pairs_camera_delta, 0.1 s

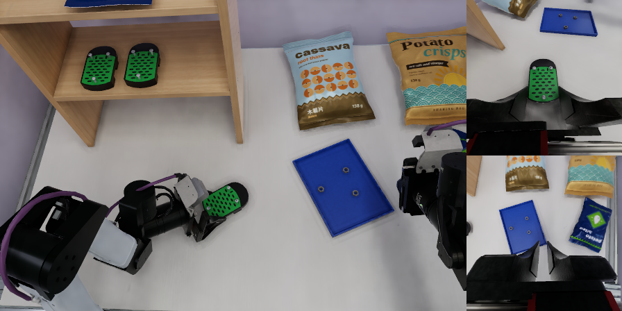R 330 53 747, 0 -44 90, 99 -9 -4, 17. L -41 114 886, 86 -28 44, 47 76 -45, 65. Camera 852, -8 -46 -88

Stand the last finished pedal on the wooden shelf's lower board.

R: position x=+0 y=+0 z=+0 rotation rx=-0.1 ry=+0.1 rz=+0.0 grip=-1 | L: grip=-41
